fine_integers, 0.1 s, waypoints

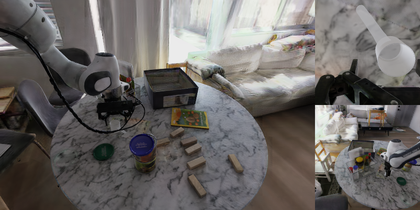R 608 -1 27, -1 -1 -100, -74 68 0, 89. Camera 224 -507 569, 67 46 -58, 58 -82 1
60770,-117,2713,12618,-28672,45,8867

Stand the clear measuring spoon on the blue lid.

59147,-713,3394,12972,-28543,-70,8900
